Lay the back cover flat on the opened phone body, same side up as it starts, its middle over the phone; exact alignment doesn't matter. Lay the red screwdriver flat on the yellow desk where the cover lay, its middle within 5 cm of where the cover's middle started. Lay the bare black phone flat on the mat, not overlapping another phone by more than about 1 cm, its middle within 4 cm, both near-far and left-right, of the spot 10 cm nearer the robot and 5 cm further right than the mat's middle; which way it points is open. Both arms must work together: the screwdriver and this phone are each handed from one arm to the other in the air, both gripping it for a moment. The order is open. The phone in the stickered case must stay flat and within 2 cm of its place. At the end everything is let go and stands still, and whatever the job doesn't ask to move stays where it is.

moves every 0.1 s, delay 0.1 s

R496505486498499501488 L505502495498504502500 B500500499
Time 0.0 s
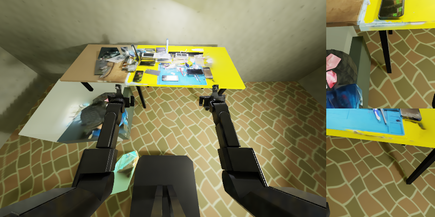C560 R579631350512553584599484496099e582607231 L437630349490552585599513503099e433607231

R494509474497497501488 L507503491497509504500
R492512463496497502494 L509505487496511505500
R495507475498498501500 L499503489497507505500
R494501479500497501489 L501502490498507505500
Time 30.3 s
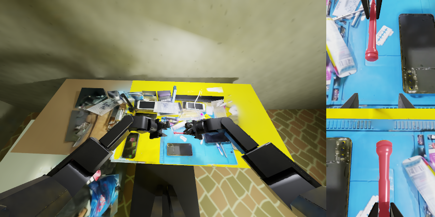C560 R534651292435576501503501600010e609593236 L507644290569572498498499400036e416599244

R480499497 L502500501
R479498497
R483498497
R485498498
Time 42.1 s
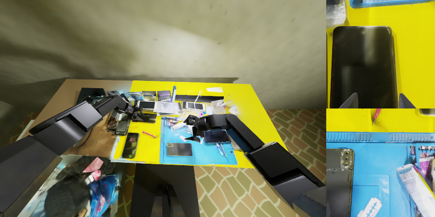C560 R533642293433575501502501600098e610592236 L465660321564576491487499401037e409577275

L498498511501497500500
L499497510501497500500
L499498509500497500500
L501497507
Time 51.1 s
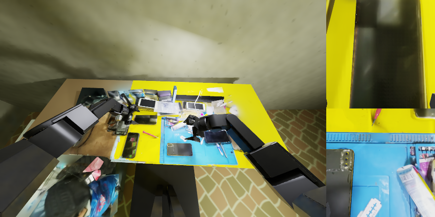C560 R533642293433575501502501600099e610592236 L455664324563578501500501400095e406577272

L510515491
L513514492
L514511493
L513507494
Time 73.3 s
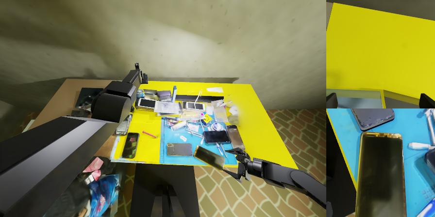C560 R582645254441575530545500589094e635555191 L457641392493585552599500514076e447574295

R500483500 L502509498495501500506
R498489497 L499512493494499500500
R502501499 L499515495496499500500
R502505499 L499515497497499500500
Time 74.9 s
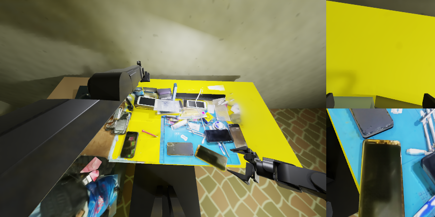C560 R584631255440574530545500589094e640544191 L463638395494588547599501512081e453559305

R502519500e503518501 L499514507e500521502
R500508499e505510500 L499509510e500518503
R500512498e504512501 L499509510e500518503
R500517498e504516503 L499510510e500519503
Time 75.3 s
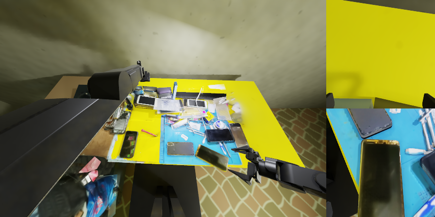C560 R581632256440574530545500589094e638546191 L458641395494588547599501512081e449564304

R501525499e501522502 L499515507e500520502
R501514500e503514502 L499512508e500518503
R501514500e503514501 L499512508e500518503
R500518499e503518502 L498513508e500520502
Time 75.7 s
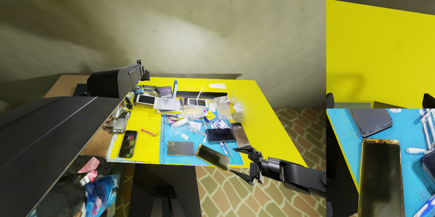C560 R582627254441574531547500588094e638542188 L461637396494588548599501511081e451561304

R501524499e501522502 L498515506e500520502
R501516499e502515501 L499514506e500519502
R501516499e502515501 L498514506e500519502
R500518499e502517502 L498512507e500518502
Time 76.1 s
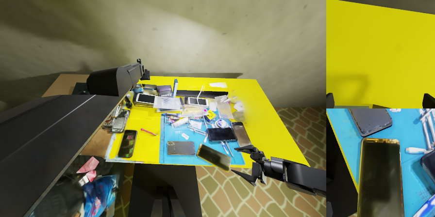C560 R584628256441574531546500589094e640543190 L463640397494588548599501511081e452564306

R501520500e501518503 L497511506e500514503
R501515500e502514502 L497511505e500513503
R501514500e502513502 L496510506e500513503
R501512499e503510502 L496510507e500514503
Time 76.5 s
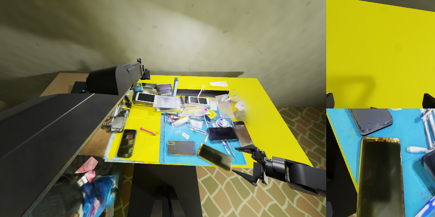C560 R580624254441574531546500589094e637539188 L459637395495588548599500512081e449560303

R501511499e503510502 L496508507e500513503
R501512499e502511502 L496508507e501509503
R500511499e502511501 L496507506e501510503
R500512498e502510502 L495506507502501503500e501509502
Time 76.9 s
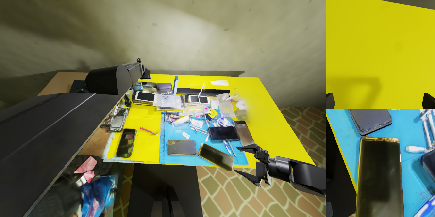C560 R580621256441574531546499589094e638537189 L459636396495588547599499513081e449559305

R500510499e502508502 L497506507
R500508499e502506502 L497507506
R500507499 L498506506
R500507499 L498503506
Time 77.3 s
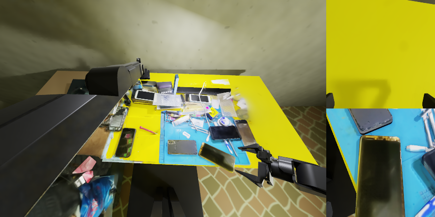C560 R582620255441575531545499589094e640536189 L459637396494588547599500513081e450559305

R500507499 L498500505
R500505499 L498497505
R500502499 L498496503e501501500
L498496504e501504499
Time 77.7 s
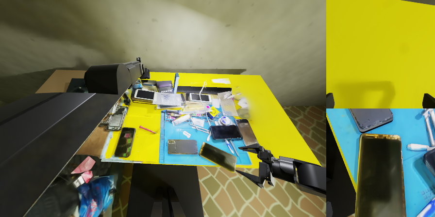C560 R584621255441574531546499589094e641538188 L462638398494587549599501511081e452560307

L500496504501498498500
L493496505502502505500
R500502499 L501503499
R500502499 L501503499
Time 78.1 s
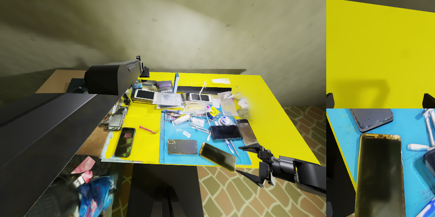C560 R584621255441575531546500589094e641537189 L462636399493587550599502511081e452560307

L500502499
hold
hold
hold
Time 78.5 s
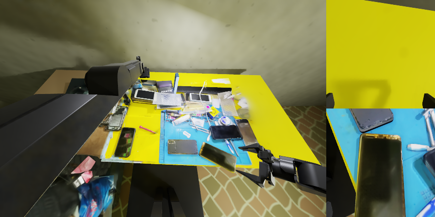C560 R584621255441575531546500589094e642537189 L462637399494587549599500512081e452561307

hold
hold
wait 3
L500501498
L500501496
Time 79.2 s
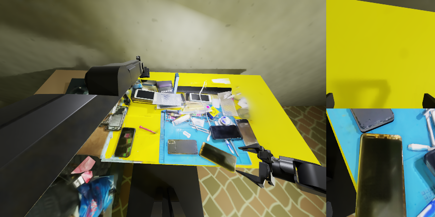C560 R584621255441575530545500589094e642537189 L462637399494586550599501512081e452560307

L500501492497500500500
L499496496
L498498495
L498499494
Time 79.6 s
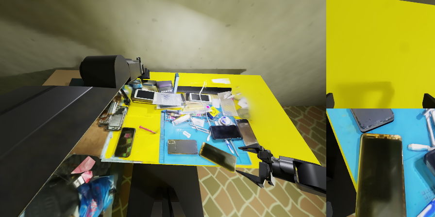C560 R584621255441575530545500589094e642537189 L462638397493586550599502511081e452554310

L498498494
L499499493
L499500493
L499500493
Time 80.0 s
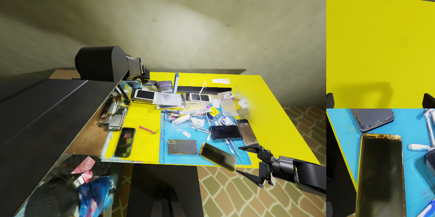C560 R584621255441575530545500589094e642537189 L463637395493586550599502511081e452549311

L498500492
R503501502 L498500492
R503498500 L498499493
R502496500 L498501491
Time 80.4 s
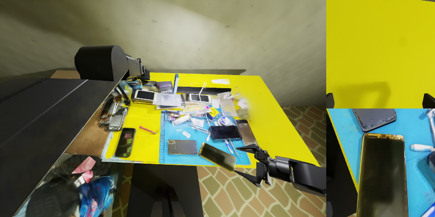C560 R581621255440575529544500590094e640536190 L459635394493586551599502511081e450546310

R502498500 L498502491
R502500501 L498503489
R502502501 L497505489
R502499500 L498504490
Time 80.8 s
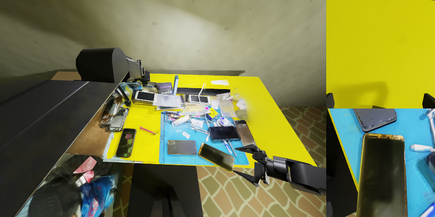C560 R580623255440575529543500590094e639537191 L458637393493586551599502511081e449547310

R501498499 L497503490
L497504489
L497505487
R501498501 L497504487
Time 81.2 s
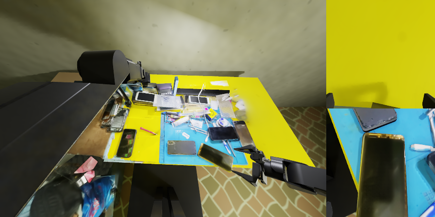C560 R580625253440575529543500590094e638539190 L458639391493585552599502511081e448548308

R501498500 L497504486497499499500
R501497500 L497504486497499499500
R501497499 L496504488
R501497500 L496504489497499499500
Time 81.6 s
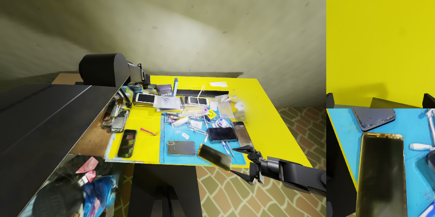C560 R582629254440575529544500590094e639542191 L460642390493586551599502511081e450551308

L496505491
L496506492e494504498
R500502501 L496507492
R500502500 L495507492498497498500
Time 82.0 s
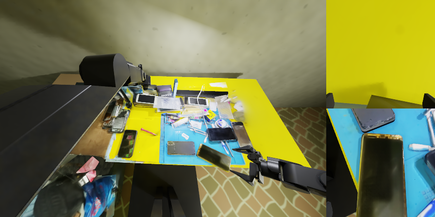C560 R582629254441575529544500590094e639543191 L461643389494586551599501510081e450552308

L493506493
L494506493
L494506493
L494506494
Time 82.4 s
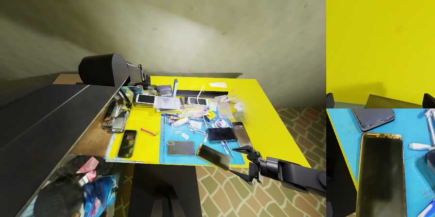C560 R582630254441575529544500590094e639543191 L461643389494586551599500512081e449552308

L495506493
L495506494
L495506494
L496505494
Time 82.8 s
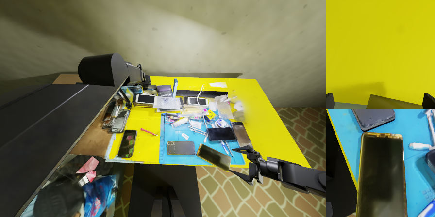C560 R582630254441575529544500590094e639543191 L460644389494586551599500512081e449552308

L498505494
L499505494
L499505494
L499505494
L499505494
L499505494
L500505494
L499505494
L500505494
L500505494
L499505492
L498505491
L498505489
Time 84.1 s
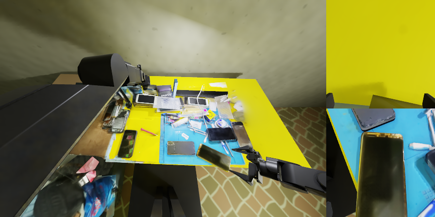C560 R584633255441575530545500589094e640546191 L462646391494586551599500512081e451554309

R500498500 L499505488
L500505488
L502505488
L502505488
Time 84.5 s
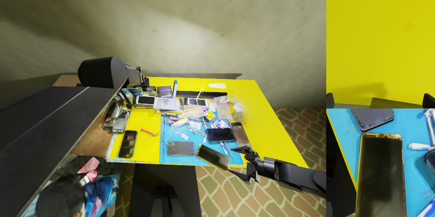C560 R582632254441575530546500589094e638545189 L460645388493586551599501512082e449553308

L503505488
L504505490
L505505492
L506505494
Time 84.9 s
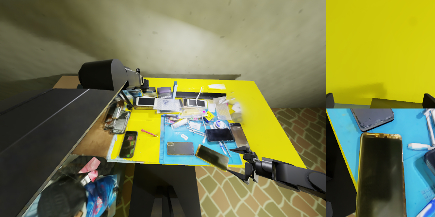C560 R581636256441575529544500590094e637548192 L456650386492586551599501514082e447556307

L506505494
L506505495
L506505494
L506505494
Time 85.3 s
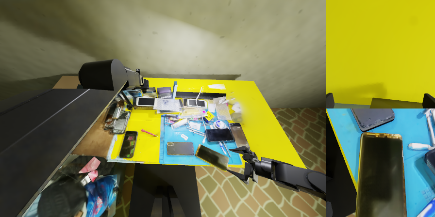C560 R581637256441575529544500590094e637549193 L456650386492586551599501514082e447556307

L506505494
L506505494
L506505494
L506505494
L506505494
L506505494
L506500496
L505495497
L505490499
R501497500 L505485502
R501497500 L505479507
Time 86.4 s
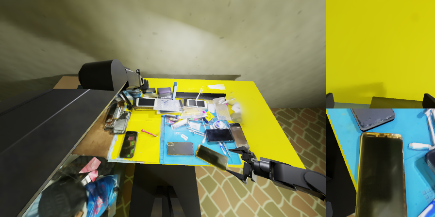C560 R581638256441575529544500590094e637550193 L455651385492587549599501514082e446556307

L506475511
L506472515
L506473517503501499500
L506473517504502499500
